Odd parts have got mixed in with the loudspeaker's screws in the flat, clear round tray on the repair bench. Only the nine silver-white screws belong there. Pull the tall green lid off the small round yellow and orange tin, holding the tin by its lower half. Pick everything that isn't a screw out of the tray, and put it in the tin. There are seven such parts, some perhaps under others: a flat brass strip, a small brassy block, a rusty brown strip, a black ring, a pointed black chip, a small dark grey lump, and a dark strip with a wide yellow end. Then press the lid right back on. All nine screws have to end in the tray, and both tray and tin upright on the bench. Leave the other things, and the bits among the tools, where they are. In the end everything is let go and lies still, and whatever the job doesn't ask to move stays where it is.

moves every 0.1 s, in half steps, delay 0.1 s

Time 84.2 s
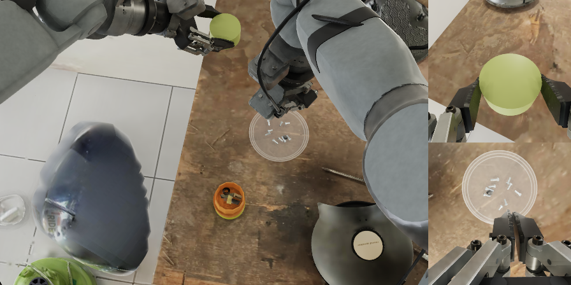C570 R527721343500600500428500570006e544593273 L504713380573564521528500404055e390647296

hold
R490500492e501496497
R468502475499504503500e501484494
R441502455500506504500e500468488
R425502427500508504500e499456484
R421502401499508503500e501450478
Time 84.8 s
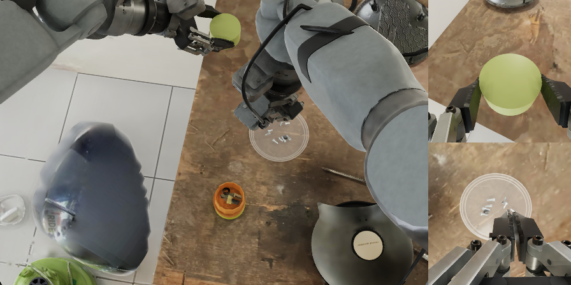C570 R519721338499600501431498573006e544589272 L504713380573564521528500404055e390647296

R426500383497508502500e501448476
R439498378496508500500e498450475
R457496383498508497500e499456477
R473496401497506495500e499466479
R483496432e500480488
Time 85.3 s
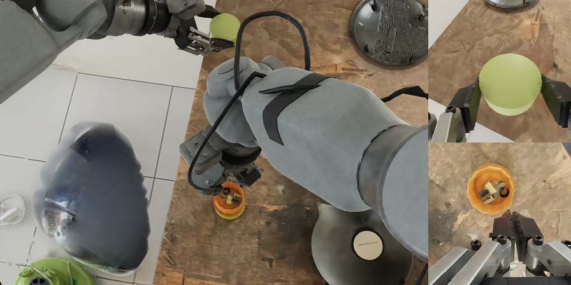C570 R503721309500600501438499579006e544578266 L504713380573564521528500404055e390647296

R495498473e498490494
R498498494
hold
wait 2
R500510500
R500522500
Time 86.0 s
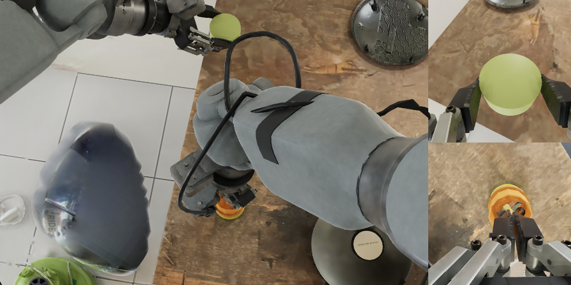C570 R503721306500600500438500579006e543576265 L504713380573564521528500404055e390647296

R502528499
R502528499
R503518501500500500514
R503508501500500500506
hold
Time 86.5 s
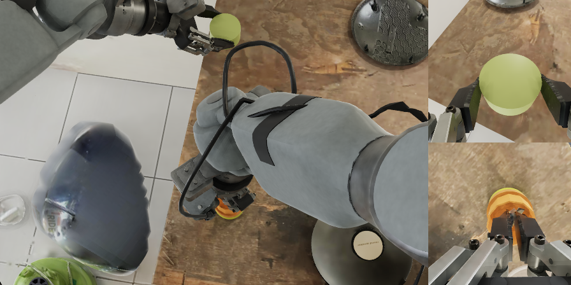C570 R502726305500600500438500579014e543579267 L504713380573564521528500404055e390647296

hold
hold
hold
R500488500
R500476500
R500452500500500500513
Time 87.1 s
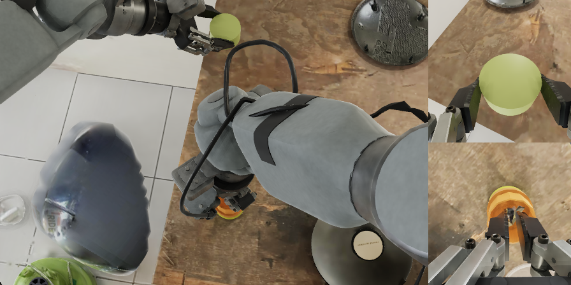C570 R503724306500600500438500579013e543578266 L504713380573564521528500404055e390647296

R497434499500500500513
R495454503502500499510
R495484503
R498498497
R498498497
